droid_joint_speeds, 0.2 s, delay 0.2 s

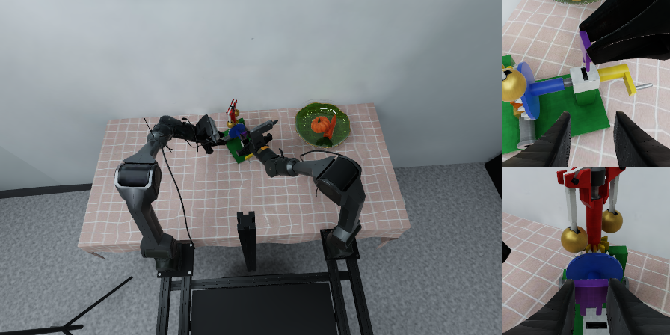R joints 42 104 -50 31 -33 -21, 397 -2 155, 83 42 -36, 45 -89 -1, 23. L joints -5 109 -74 -63 60 106, 385 89 163, 16 -75 -64, -98 -21 0, 29. Camera -187 8 1011, 46 -2 -89, -8 -100 -2

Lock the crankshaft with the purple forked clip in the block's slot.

[0.03, 0.08, 0.02, 0.05, -0.14, 0.03, 1.00, 0.00, 0.00, 0.00, 0.00, 0.00, 0.00, 0.70]
